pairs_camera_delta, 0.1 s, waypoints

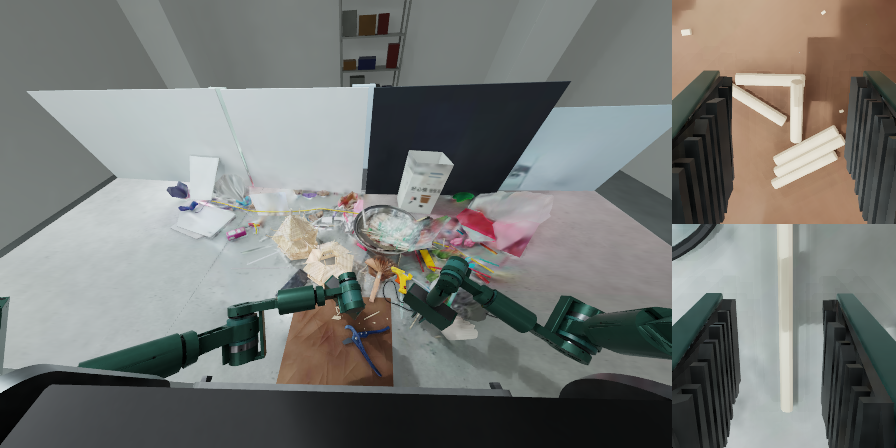R 320 363 736, 4 67 74, 72 50 -49, 21. L 24 335 764, -3 61 79, 74 55 -40, 29. Base. Camera 844, -4 -67 -74

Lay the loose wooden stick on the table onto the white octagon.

R: position x=+0 y=+3 z=+4 grip=-1 | L: position x=-1 y=+13 z=+11 rotation rx=-0.3 ry=-0.4 rz=+0.2 grip=+1 | base forward=+0 left=+0 turn_left=+0.0
